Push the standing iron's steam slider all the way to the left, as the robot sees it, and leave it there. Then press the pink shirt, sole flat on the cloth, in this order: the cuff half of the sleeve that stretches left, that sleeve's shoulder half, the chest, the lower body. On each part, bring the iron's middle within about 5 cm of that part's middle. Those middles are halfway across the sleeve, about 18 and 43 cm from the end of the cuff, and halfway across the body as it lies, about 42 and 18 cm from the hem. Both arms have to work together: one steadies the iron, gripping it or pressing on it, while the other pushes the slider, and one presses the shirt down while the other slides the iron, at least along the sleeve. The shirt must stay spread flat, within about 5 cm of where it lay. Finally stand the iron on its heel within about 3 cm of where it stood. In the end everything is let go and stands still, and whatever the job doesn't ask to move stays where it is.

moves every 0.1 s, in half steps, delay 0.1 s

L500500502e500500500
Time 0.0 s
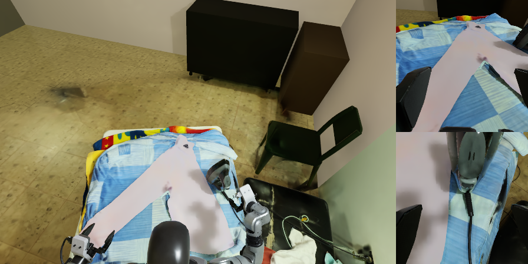C551 R556731343464560571590502544082e566725279 L422710301528528592596496472082e425731245

L498504504500500498500e502502504
L497508510500500494500e502506506
L493512518501498492500e503510510
L490518523501498490500e505512514
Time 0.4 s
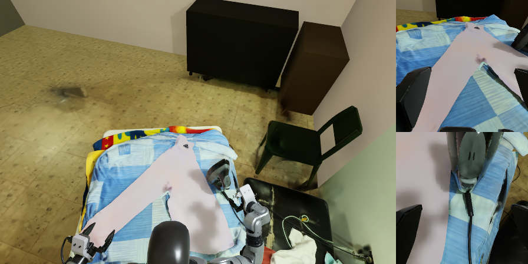C551 R556731343464560571590502544082e566725279 L421712302529527592596493472082e426732246

L492522530499500488500e507516519
L491528537499500488500e508518523
L495534544497500486500e510520527
L498540552497500486500e512522531
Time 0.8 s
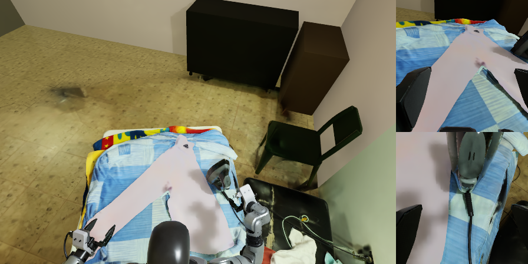C551 R556731343464560571590502544082e566725279 L420716309531524592595484473082e427735250

L506544559495502486500e514522535
L514550565493504485500e515522539
L523552572493506485500e517522543
L535556579493508487500e521520546
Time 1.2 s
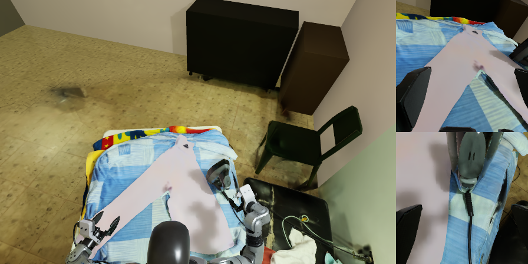C551 R556731343464560571590502544082e566725279 L422725320535523591592473472082e430739257

L548556584491512489500e523518550
L562554589490514493500e524516554
L578550590490516497500e526512556
L594546589492520501500e530510556
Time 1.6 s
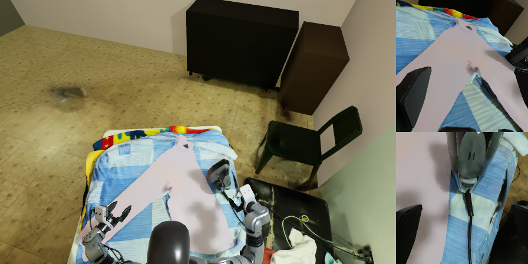C551 R556731343464560571590502544082e566725279 L431735335543526587588465467082e435742266

L608540586493522508500e532506558
L619534582495524512500e536502561
L629526575499526516500e538498561
L638516568501528520500e538494559
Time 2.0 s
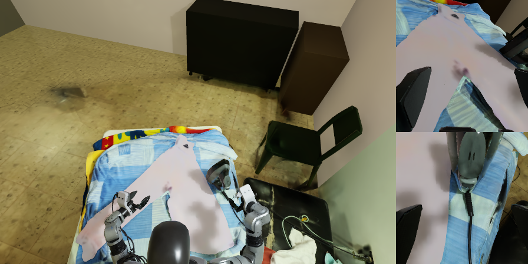C551 R556731343464560571590502544082e566725279 L451742350553531579584467457082e441742276

L644508560506528524500e540490557
L649500550510530529500e540486555
L650494540516530531500e542482553
L646486530520528535500e543480549
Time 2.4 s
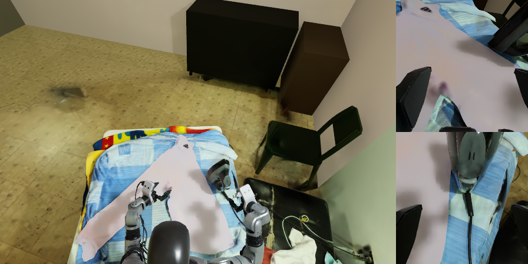C551 R556731343464560571590502544082e566725279 L477744359560538570579481442082e448741286

L643480520524528536500e543476545
L638474512530526536500e541474543
L632470505534526536500e542474537
L624466499536524535500e540472535
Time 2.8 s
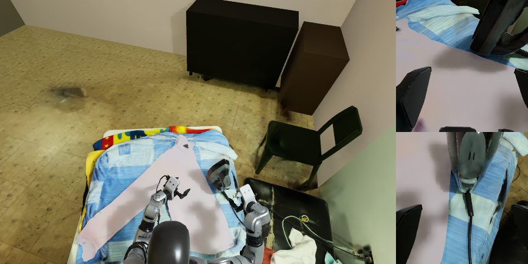C551 R556731343464560571590502544082e566725279 L500742362562543566571506429082e455737293

L613464494538522533500e538472531
L605464489540522531500e536472527
L595462487542520529500e535474522
L585460486540518525500e531474520
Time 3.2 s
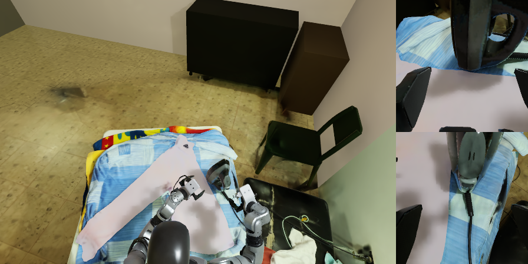C551 R556731343464560571590502544082e566725279 L518738361562542566557533425082e461733298

L575460483539516521500e527476518
L565462484535514518500e525478514
L557464484531514514500e521480511
L547466487527512510500e517482509
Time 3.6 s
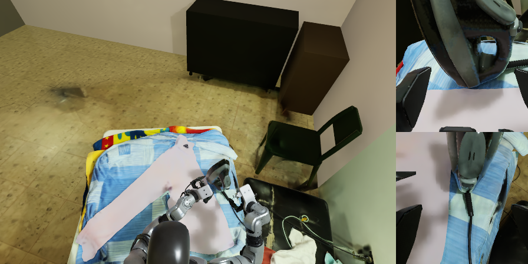C551 R556731343464560571590502544082e566725279 L529736358563538568545553428082e465730300

L535468490524508508500e513486509
L527470492518506503500e510488507
L518470495512504499500e508492505
L512472499508504497500
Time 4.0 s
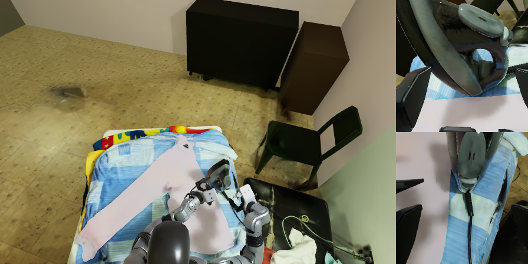C551 R556731343464560571590502544082e566725279 L532735356563536569541560431082e467728301

L510472499508502497500
L510472501508502497500
L508474501506502496500
L508478499504502496500
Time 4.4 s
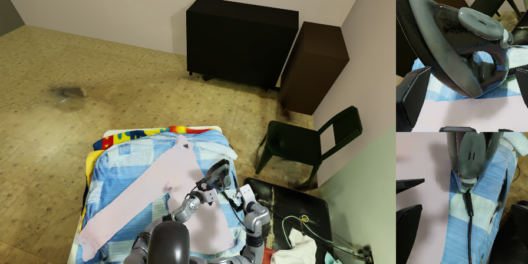C551 R556731343464560571590502544082e566725279 L533733356563534569541561432082e467728301

L504484498
L502490500
hold
hold
